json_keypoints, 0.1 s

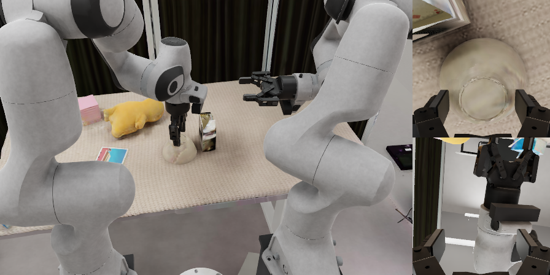R 461 -213 205, 6 100 4, -99 6 -14, 68. L 427 1 74, 0 0 -100, -94 35 0, 62. Camera -478 72 870, 74 -13 -66, -17 -99 0
{"right": {"points": [453.9, -333.2, 200.4, 504.1, -216.2, 211.4, 417.4, -210.8, 199.3]}, "left": {"points": [427.5, 0.6, 193.6, 388.8, 14.7, 73.7, 465.8, -13.6, 73.6]}}

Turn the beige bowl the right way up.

{"right": {"points": [453.9, -333.2, 200.1, 504.0, -216.2, 211.2, 417.5, -210.7, 199.1]}, "left": {"points": [426.1, 1.9, 193.0, 387.8, 16.2, 73.0, 464.6, -11.9, 73.0]}}
